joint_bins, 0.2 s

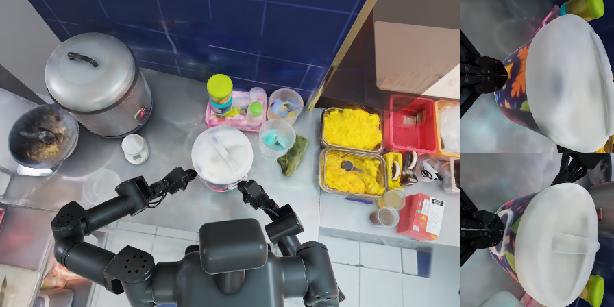R joints 20 -17 20 -132 14 51 25, 355 -64 135, 58 45 -68, 66 -75 6, 0. L joints -57 65 -99 -106 48 7 1, 417 148 113, 45 -57 -68, -84 -52 -12, 0. Camera 67 3 1452, 31 -2 -95, -3 -100 1

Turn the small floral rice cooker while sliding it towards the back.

128 120 129 126 116 129 119 0 128 130 127 128 127 126 127 0
